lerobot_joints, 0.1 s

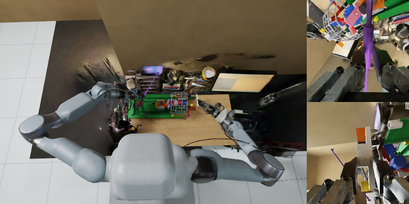R joints -86 19 8 80 127 -35 -55, 396 -343 350, 67 74 -6, -10 0 -100, 22. L joints -20 -28 75 -105 82 -29 -21, 429 41 406, 11 -81 -58, 68 49 -55, 11. Camera 60 -28 1460, 29 0 -96, -3 -100 -1
{"right_j1.pos": -85.7, "right_j2.pos": 18.7, "right_j3.pos": 7.6, "right_j4.pos": 80.4, "right_j5.pos": 126.6, "right_j6.pos": -35.0, "right_j7.pos": -55.5, "right_grip.pos": 22, "left_j1.pos": -19.8, "left_j2.pos": -27.6, "left_j3.pos": 75.4, "left_j4.pos": -105.1, "left_j5.pos": 81.6, "left_j6.pos": -28.8, "left_j7.pos": -20.7, "left_grip.pos": 11}

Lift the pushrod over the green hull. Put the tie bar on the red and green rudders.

{"right_j1.pos": -80.9, "right_j2.pos": 19.0, "right_j3.pos": 2.0, "right_j4.pos": 78.3, "right_j5.pos": 126.7, "right_j6.pos": -34.1, "right_j7.pos": -56.8, "right_grip.pos": 7, "left_j1.pos": -19.3, "left_j2.pos": -30.6, "left_j3.pos": 75.8, "left_j4.pos": -103.1, "left_j5.pos": 85.4, "left_j6.pos": -27.4, "left_j7.pos": -25.0, "left_grip.pos": 0}
